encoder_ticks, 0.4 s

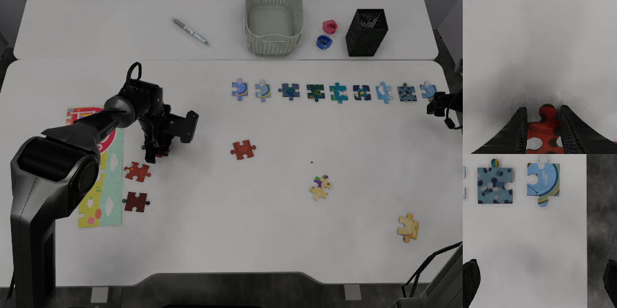R joints -28 136 -115 12 55 -35, 503 -528 81, 37 1 -93, 3 -100 0, 99. L joints -20 128 -90 -3 54 82, 406 159 13, -1 -6 -100, -99 16 0, 24. Camera -5 0 863, 42 0 -91, 3 -100 2
1724,3592,741,2183,2675,1646,99,1815,3507,1024,2017,2658,2983,24

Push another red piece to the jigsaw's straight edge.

1724,3592,741,2183,2675,1646,99,1863,3496,1051,2012,2648,3006,24
